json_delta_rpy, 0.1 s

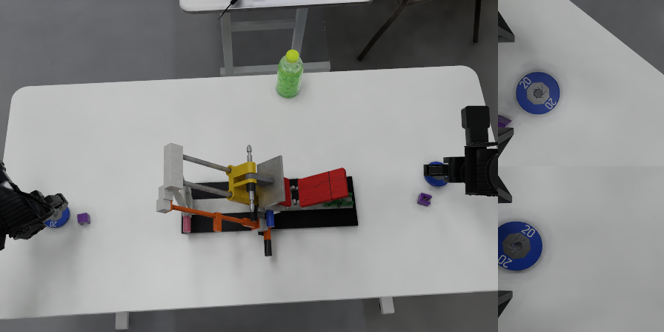R 531 -450 53, 35 -2 -94, -5 -100 0, 83. L 467 449 79, 19 11 -97, 57 -82 2, 83. Camera 154 25 1107, 37 -2 -93, -6 -100 0

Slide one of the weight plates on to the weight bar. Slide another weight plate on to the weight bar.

{"right": {"grip": 0.79}, "left": {"position": {"x": 6.4, "y": -0.1, "z": -11.7}, "rotation": {"roll": 0.0, "pitch": 1.0, "yaw": 0.6}, "grip": 0.79}}
